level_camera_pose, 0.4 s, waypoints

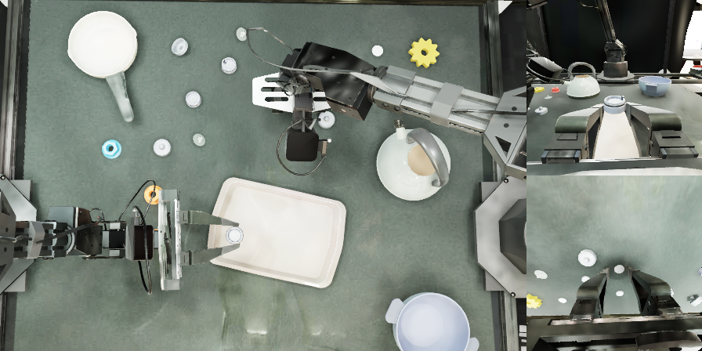R 83 844 224, 1 100 0, -100 1 0, 32. L -26 760 -6, 100 -8 1, 1 0 -100, 24. Camera 856, 3 99 11, 100 -3 0
R521711306501600500400501500032 L494690249600492501501500400024

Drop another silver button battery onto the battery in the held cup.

R520710306500600500400500500000 L494690249600492501501500400015
